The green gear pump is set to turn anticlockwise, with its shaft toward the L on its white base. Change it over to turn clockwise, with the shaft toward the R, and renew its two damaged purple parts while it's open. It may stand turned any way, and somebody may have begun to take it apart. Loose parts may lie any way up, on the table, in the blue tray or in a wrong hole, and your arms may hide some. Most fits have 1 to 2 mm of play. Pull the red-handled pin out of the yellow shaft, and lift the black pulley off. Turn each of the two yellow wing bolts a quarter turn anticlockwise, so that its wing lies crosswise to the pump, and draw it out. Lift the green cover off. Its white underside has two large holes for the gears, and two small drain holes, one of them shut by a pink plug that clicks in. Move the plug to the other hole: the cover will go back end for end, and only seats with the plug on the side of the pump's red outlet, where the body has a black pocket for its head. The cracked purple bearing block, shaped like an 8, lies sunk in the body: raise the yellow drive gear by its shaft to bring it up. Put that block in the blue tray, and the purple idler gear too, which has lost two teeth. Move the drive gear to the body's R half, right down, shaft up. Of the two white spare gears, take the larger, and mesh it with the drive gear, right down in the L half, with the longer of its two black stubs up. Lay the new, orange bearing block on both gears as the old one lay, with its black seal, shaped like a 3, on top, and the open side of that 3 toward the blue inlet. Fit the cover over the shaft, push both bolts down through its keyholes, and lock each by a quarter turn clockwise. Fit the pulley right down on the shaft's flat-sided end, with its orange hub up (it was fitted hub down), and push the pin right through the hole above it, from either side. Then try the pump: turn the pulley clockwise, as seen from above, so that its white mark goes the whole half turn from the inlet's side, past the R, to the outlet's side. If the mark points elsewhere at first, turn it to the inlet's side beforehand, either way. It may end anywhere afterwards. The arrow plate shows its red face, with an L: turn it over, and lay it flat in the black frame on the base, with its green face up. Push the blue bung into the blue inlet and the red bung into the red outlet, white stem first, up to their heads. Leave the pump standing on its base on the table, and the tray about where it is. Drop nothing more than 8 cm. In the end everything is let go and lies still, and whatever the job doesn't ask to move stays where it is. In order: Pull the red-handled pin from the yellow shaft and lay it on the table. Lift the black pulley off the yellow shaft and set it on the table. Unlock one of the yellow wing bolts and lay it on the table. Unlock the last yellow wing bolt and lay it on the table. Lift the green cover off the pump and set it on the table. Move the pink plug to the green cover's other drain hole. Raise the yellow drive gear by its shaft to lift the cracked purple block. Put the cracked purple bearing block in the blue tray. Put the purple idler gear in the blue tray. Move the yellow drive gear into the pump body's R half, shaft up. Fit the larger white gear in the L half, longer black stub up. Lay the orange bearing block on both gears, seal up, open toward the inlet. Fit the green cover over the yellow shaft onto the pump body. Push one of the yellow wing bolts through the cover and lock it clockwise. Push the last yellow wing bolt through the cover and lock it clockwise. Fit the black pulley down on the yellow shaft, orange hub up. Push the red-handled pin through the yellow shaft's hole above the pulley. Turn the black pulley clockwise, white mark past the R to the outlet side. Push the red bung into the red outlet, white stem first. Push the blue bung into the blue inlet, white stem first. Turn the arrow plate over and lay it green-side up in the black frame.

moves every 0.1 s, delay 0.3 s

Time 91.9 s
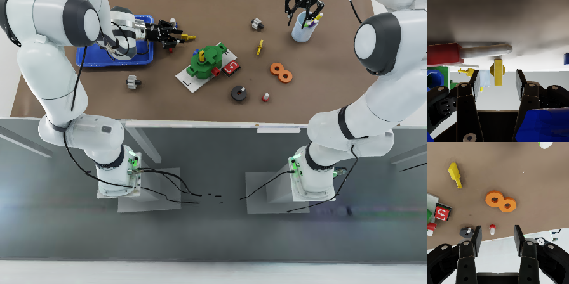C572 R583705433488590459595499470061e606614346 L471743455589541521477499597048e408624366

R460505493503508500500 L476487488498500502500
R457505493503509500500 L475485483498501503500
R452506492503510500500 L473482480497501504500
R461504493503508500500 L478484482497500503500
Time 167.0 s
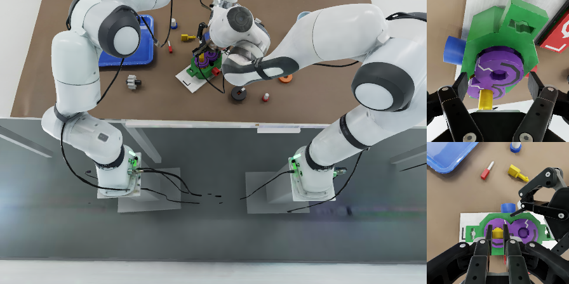C572 R492717416467587537575501566017e595611329 L501732421475586455589502454076e433638375

L502501500501500499460
L502501501501500499460
L502501501501500499460
L502501501501500499460
L502501501501500499460
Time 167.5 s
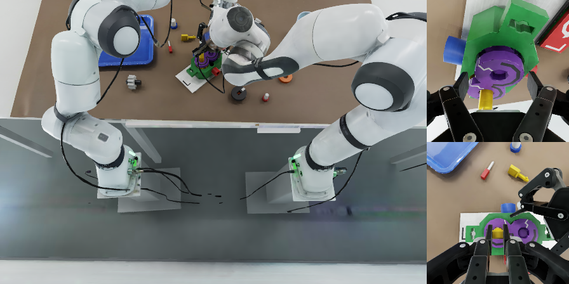C572 R492717416467587537575501566017e595611329 L501732421475586456589502454058e433638374

L502501501501500499460
hold
hold
hold
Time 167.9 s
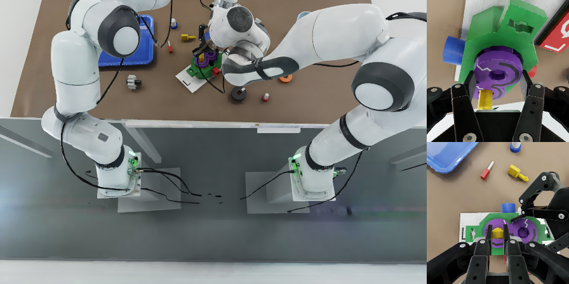C572 R492717416467587537575501566017e595611329 L501732421475586456589502454058e433638374

hold
hold
hold
hold
